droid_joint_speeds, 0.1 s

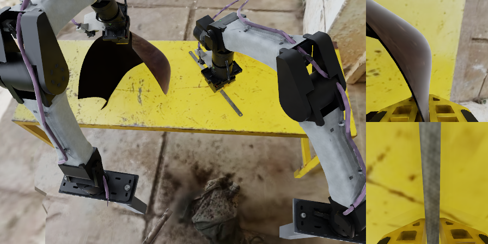R joints 42 142 118 -65 0 2, 353 13 14, 1 2 -100, 64 -77 -1, 12. L joints -1 108 91 -56 -4 -98, 421 314 136, 28 6 -96, 95 14 29, 5. Camera -109 -9 704, 42 15 -89, 17 -98 -9

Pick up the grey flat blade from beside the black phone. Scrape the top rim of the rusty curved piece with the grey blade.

[0.00, 0.00, 0.00, 0.00, 0.00, 0.00, 1.00, 0.00, 0.04, 0.04, -0.02, 0.01, 0.02, 1.00]
